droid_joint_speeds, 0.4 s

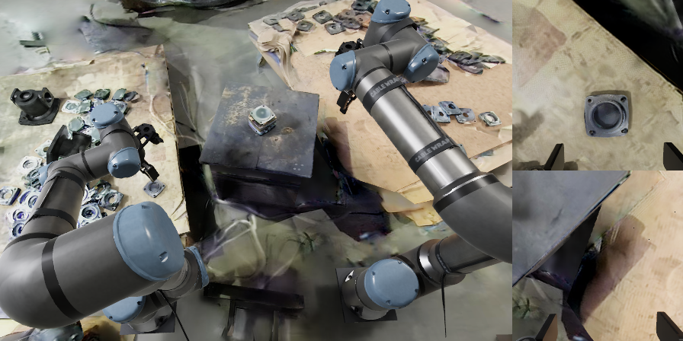R joints -72 -91 -92 -88 90 -18, 513 -319 307, 0 0 -100, 57 -82 0, 87. L joints -66 -84 -128 -59 90 62, 408 373 116, 0 0 -100, -63 -78 0, 87. Camera -102 12 1011, 49 -2 -87, -5 -100 0

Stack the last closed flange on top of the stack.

[0.00, 0.00, 0.00, 0.00, 0.00, 0.00, 0.00, 0.01, -0.06, -0.06, 0.12, 0.00, 0.01, 0.00]
